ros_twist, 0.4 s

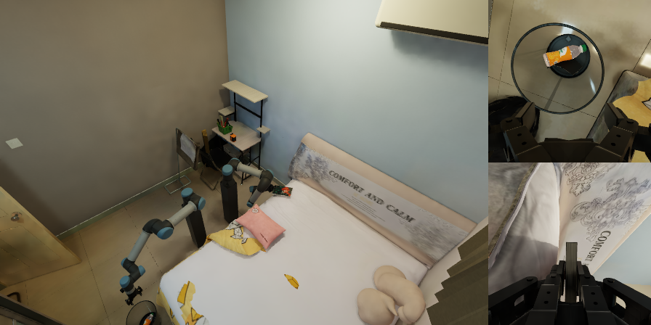R -354 -667 650, -66 -74 12, 17 0 98, 11. L -385 1046 509, -16 6 -99, 34 -94 -11, 76. Camera -1479 746 2666, 57 -47 -67, -65 -76 -1

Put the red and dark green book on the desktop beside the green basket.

right_twist: {linear: {x: 0.264, y: -0.086, z: 0.082}, angular: {x: 0.00, y: -0.30, z: 0.23}}
right_gripper: {position: 0.000}
left_twist: {linear: {x: 0.000, y: 0.000, z: 0.000}, angular: {x: 0.00, y: 0.00, z: 0.00}}
left_gripper: {position: 0.076}
